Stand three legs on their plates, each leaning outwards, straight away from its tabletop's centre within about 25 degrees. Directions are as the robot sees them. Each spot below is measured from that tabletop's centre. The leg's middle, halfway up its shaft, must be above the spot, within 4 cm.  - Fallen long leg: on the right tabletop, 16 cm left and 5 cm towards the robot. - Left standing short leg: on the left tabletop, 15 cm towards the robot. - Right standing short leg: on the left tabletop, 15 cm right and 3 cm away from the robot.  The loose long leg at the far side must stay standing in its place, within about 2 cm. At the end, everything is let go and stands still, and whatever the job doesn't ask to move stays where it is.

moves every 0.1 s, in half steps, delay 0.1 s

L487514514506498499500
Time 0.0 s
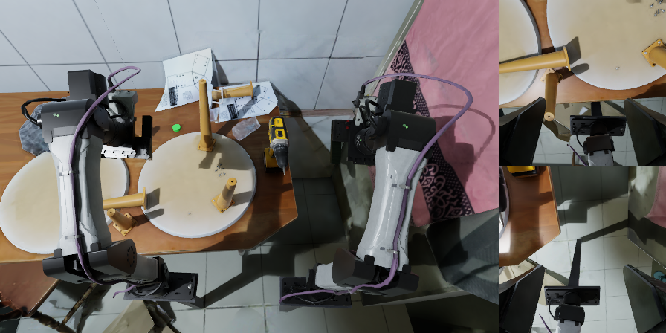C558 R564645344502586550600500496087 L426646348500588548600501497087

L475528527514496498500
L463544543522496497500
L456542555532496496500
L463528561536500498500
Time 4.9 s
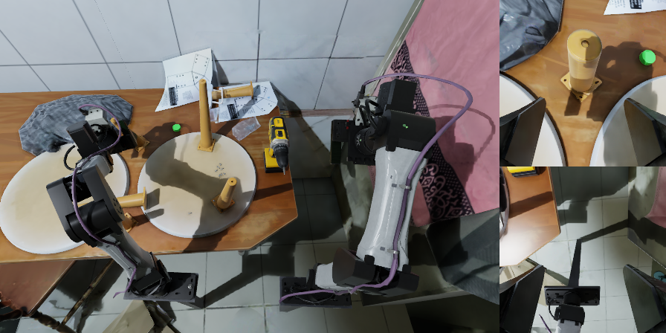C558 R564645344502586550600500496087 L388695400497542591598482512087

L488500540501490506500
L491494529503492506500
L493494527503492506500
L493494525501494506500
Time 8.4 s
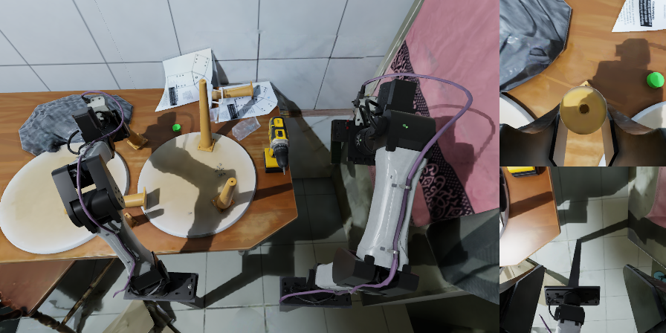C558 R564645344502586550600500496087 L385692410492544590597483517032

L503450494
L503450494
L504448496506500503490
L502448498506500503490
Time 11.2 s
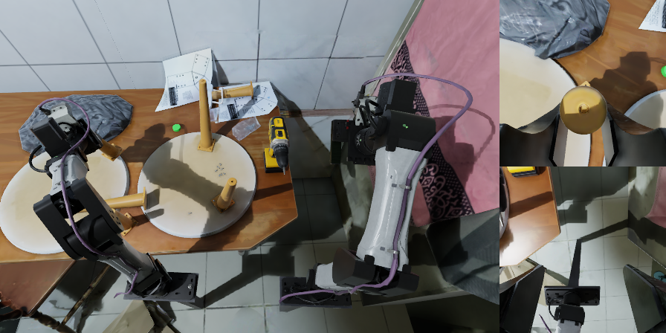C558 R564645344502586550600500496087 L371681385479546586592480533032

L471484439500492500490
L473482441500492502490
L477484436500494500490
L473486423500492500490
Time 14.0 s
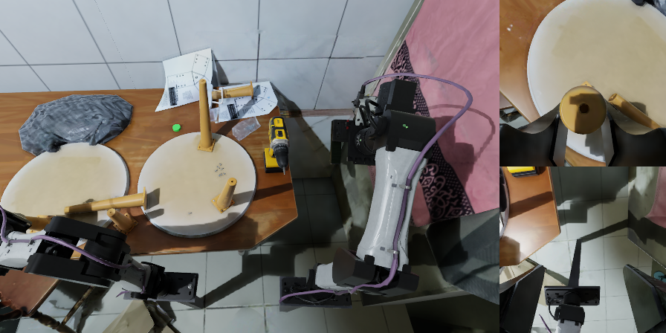C558 R564645344502586550600500496087 L335684317440543568567481572032

L489528491
L491524495
L494520499501502506490
L494522501
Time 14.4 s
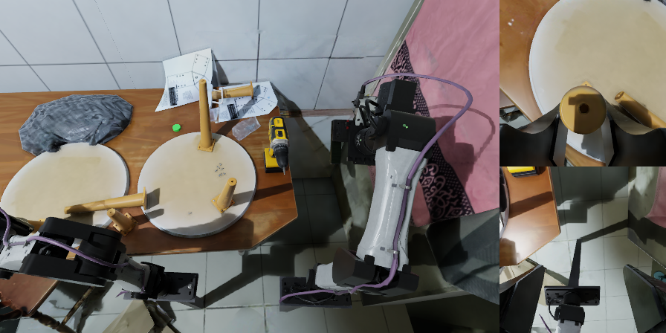C558 R564645344502586550600500496087 L334688316440542568567482572032

L494524501
L492524501
L494520499
L496520498
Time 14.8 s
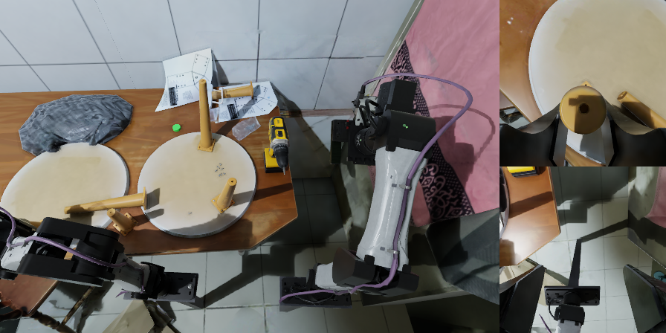C558 R564645344502586550600500496087 L334691316439542568567482572032

L496520500
L494518501
L496514500
L496510500
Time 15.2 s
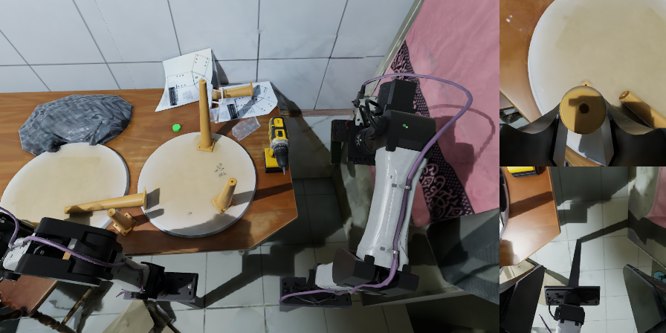C558 R564645344502586550600500496087 L334692316439542568567482572032

L496508498
L498510498
L498510500
L498508500
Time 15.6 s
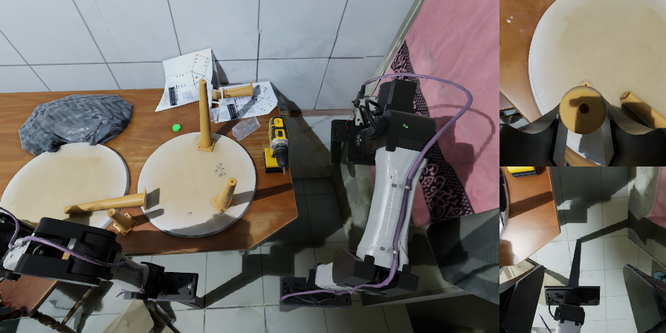C558 R564645344502586550600500496087 L334692316439542568568482572032

L498506498
L500504498
L502504498
L502506500
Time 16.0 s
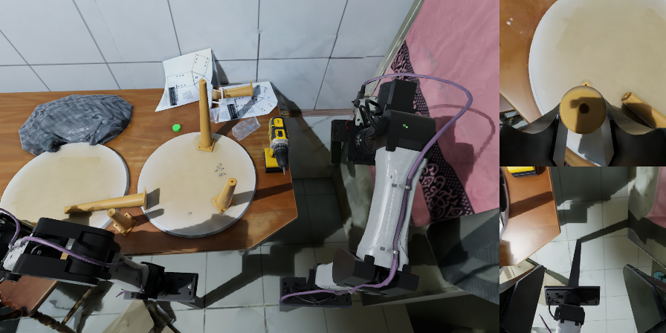C558 R564645344502586550600500496087 L333692316439541568568483571032

L502504498
L502504500
L502504500
L502504500
L502504500
L502504498
L502504500500500498540
L502504500500500498540
L502504500500500498540
L502502498500500498518
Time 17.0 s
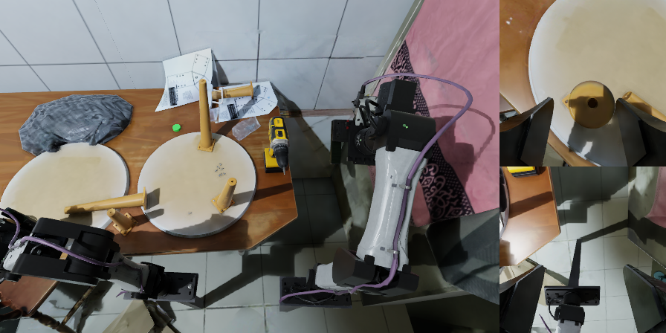C558 R564645344502586550600500496087 L333693316440541568568483571073

L502500500500500498514
L502500500500500498507
hold
hold
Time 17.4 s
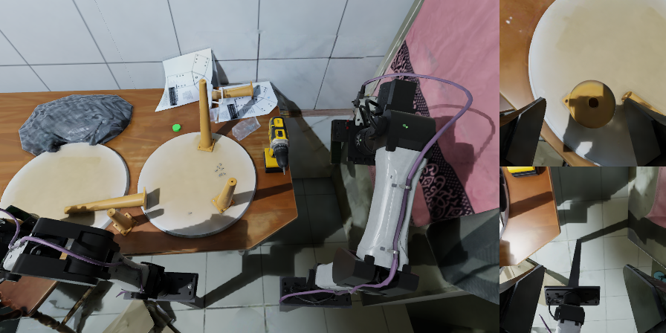C558 R564645344502586550600500496087 L333693316440541568568482571086

hold
L514488482
L526478467
L547464452500498496500
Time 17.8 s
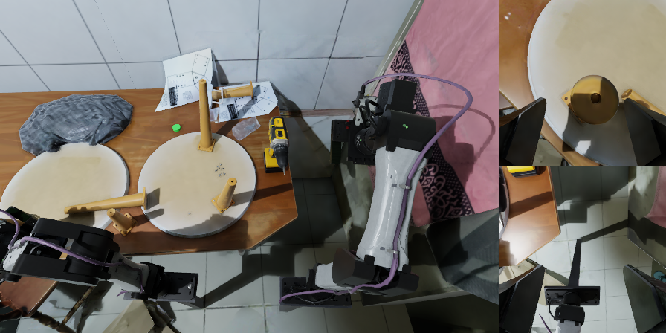C558 R564645344502586550600500496087 L334694313440543567567481572086

L563450452499498494500
L561452467499502492500
L557472491497498478500
L556492514494494462500
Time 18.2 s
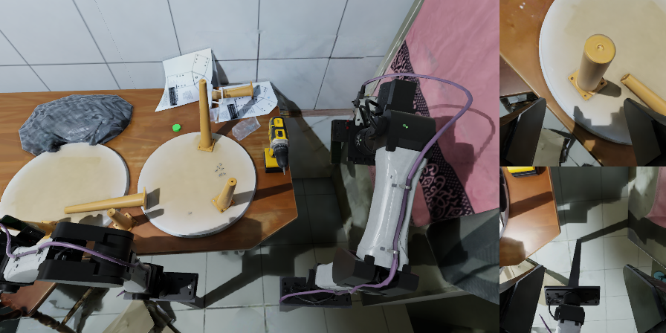C558 R564645344502586550600500496087 L342688306439546565564479574086

L548492529491490455500
L538484536485484453500
L538486536482480452500
L542496531480476446500
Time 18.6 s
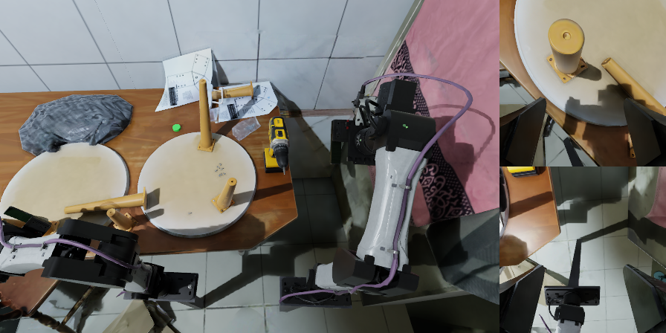C558 R564645344502586550600500496087 L348686313450560562559471575086

L546508529477472442500
L548512529475472440500
L552510530477472442500
L552504532477472442500
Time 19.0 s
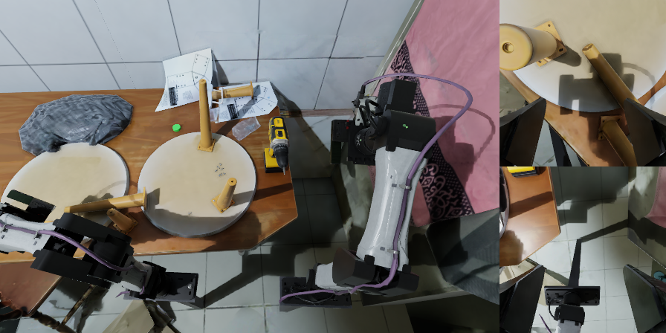C558 R564645344502586550600500496087 L354686320464577553545464582086

L554504534477472442500
L554504536475472444500
L558506536474472445500
L560508533472472445500
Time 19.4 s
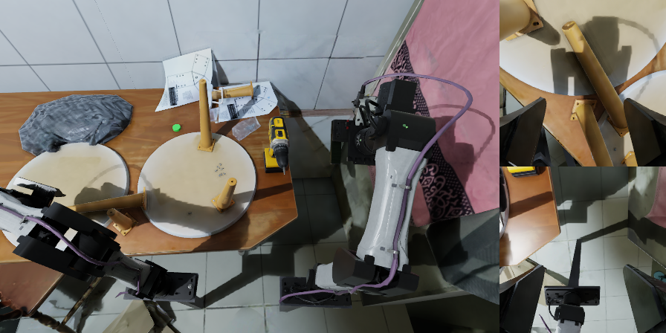C558 R564645344502586550600500496087 L360687328482588544529462588086

L560508529470472445500
L561510525470472445500
L565512521470472445500
L562512517470472447500
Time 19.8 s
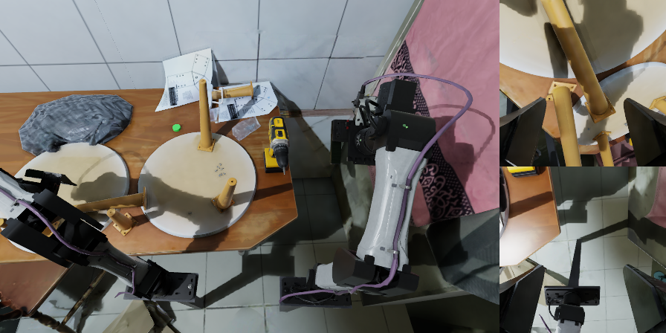C558 R564645344502586550600500496087 L367690336504594533509467594086

L551508506475478461500
L543510503480482470500
L536512500483486476500
L531514505486488480500
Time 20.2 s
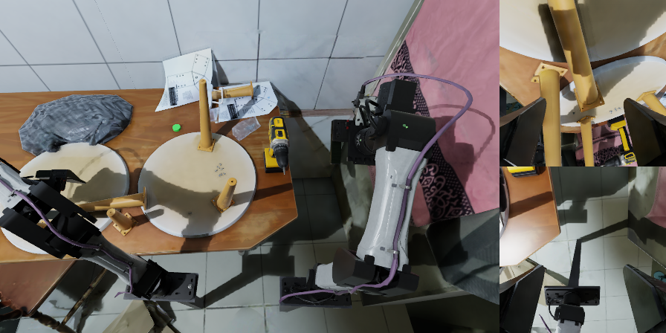C558 R564645344502586550600500496087 L371692338514595528499472596086

L529518505488492479500
L529514505488492483500
L529512505490492483500
L531512505490494483500
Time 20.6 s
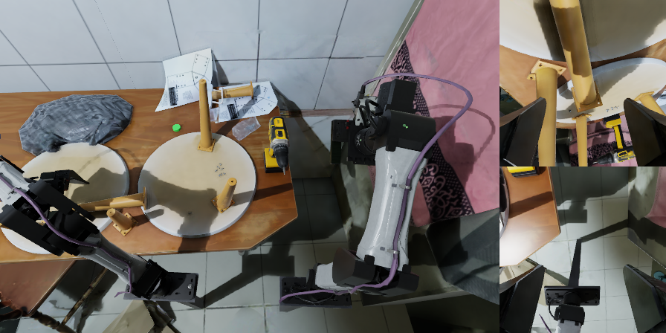C558 R564645344502586550600500496087 L372694339517595526495475597086

L531518505490494481500
L530516503490494481500
L529510503492496483500
L528504501492496487500
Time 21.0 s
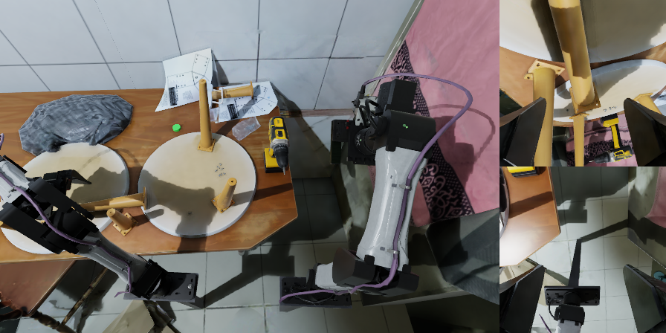C558 R564645344502586550600500496087 L373696339520595525493476597086

L526502499494496487500
L526502499492496487500
L526502499493496489500
L524502497495498489500
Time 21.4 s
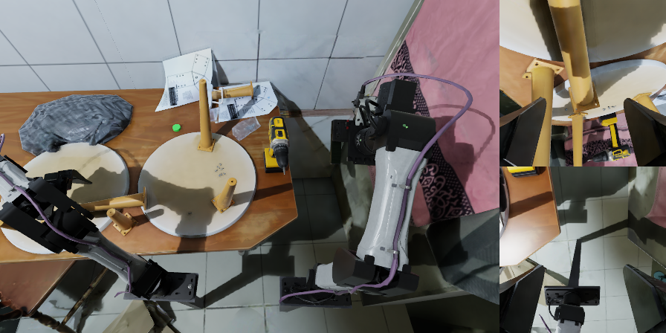C558 R564645344502586550600500496087 L374696340521595524492477597086

L518502498495498491500
L511502495497498494500
L506500497
hold
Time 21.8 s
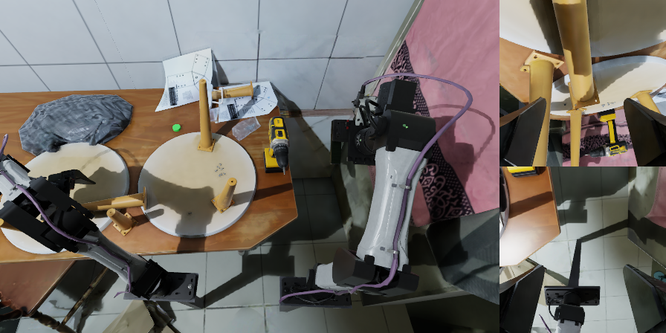C558 R564645344502586550600500496087 L376697339525594522490480597086

hold
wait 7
L502526504
L507550507
L503552510
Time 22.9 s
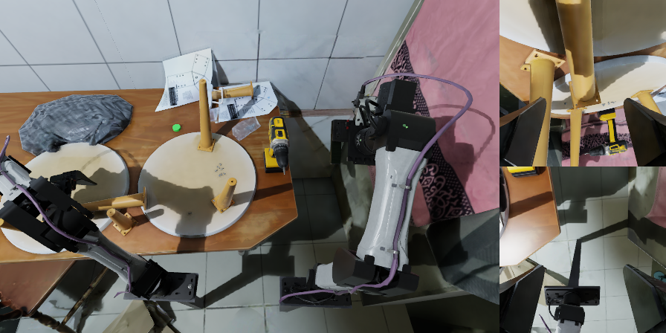C558 R564645344502586550600500496087 L379701338528594520490482598086

L492550517505500506500
L484546520505500509500
L488550517505500506500
L490550515
